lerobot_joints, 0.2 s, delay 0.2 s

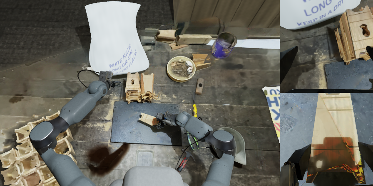R joints -7 64 -76 52 51 0 -28, 530 -46 87, 18 59 -78, 96 -29 0, 73. L joints -15 -44 63 -75 -102 33 -24, 720 252 363, 63 -10 -77, -18 -98 -1, 101. Camera 55 27 1548, 44 3 -90, 4 -100 -1
{"right_j1.pos": -6.8, "right_j2.pos": 64.1, "right_j3.pos": -75.7, "right_j4.pos": 51.7, "right_j5.pos": 51.5, "right_j6.pos": -0.4, "right_j7.pos": -28.2, "right_grip.pos": 72, "left_j1.pos": -14.9, "left_j2.pos": -43.7, "left_j3.pos": 62.8, "left_j4.pos": -75.5, "left_j5.pos": -101.8, "left_j6.pos": 33.4, "left_j7.pos": -23.7, "left_grip.pos": 100}

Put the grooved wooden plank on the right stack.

{"right_j1.pos": -6.8, "right_j2.pos": 64.1, "right_j3.pos": -75.7, "right_j4.pos": 51.7, "right_j5.pos": 51.5, "right_j6.pos": -0.4, "right_j7.pos": -28.2, "right_grip.pos": 48, "left_j1.pos": -19.3, "left_j2.pos": -41.8, "left_j3.pos": 68.8, "left_j4.pos": -77.0, "left_j5.pos": -103.7, "left_j6.pos": 31.8, "left_j7.pos": -21.4, "left_grip.pos": 100}
